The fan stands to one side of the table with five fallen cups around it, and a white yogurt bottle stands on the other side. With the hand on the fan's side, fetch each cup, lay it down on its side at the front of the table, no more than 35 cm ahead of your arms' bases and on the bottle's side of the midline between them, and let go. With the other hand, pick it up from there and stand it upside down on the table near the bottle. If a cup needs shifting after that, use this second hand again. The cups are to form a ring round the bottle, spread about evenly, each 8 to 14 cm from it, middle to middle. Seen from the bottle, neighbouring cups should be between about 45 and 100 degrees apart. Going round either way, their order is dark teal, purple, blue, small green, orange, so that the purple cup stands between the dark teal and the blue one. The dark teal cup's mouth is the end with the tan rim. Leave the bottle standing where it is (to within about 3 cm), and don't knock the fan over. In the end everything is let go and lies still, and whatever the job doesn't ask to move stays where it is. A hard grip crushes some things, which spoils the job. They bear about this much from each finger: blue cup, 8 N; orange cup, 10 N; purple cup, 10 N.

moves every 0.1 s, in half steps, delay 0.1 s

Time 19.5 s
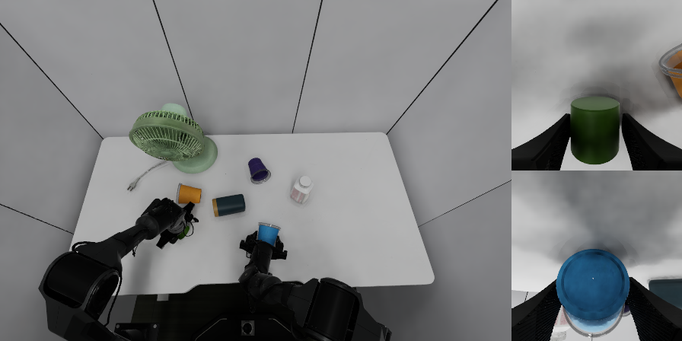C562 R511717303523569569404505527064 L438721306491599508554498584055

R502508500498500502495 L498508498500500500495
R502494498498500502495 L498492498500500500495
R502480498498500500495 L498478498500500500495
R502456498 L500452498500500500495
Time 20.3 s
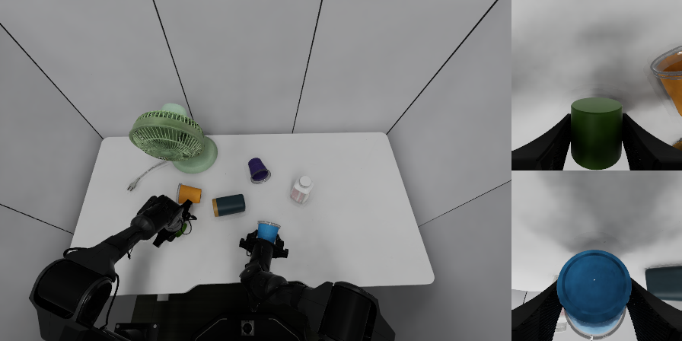C562 R511711303521571567404504526061 L437715306490599508554499584051

R503486505 L504486501
R503486505 L504486501
R503486505 L504486501
R502488502 L504488501
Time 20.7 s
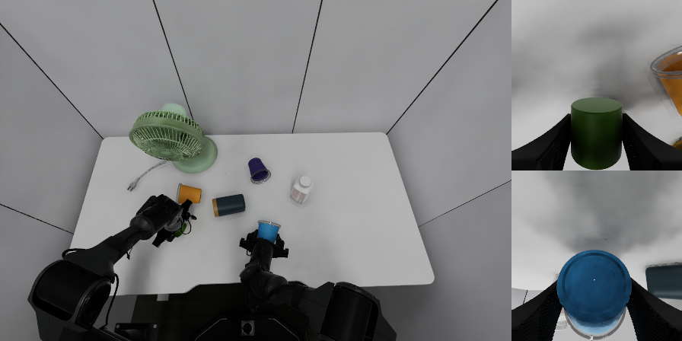C562 R511710303522571567404504526061 L437714305490599508554499584051

R502492502 L502494500
hold
hold
hold
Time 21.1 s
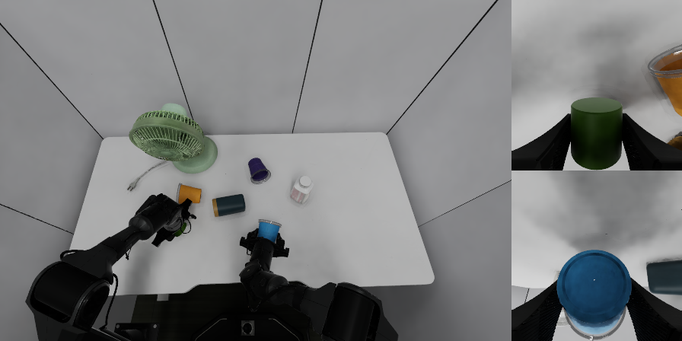C562 R512709303522570568404504527061 L438713306490599508554499584051

hold
R510496503500506510500 L510494498500508500500
R519490505499512518500 L523490495500518500500
R531488507500520530500 L538486491498530500500
R538492506496522538500 L548484489498538500500
R540496506495524544500 L553486486498540500500
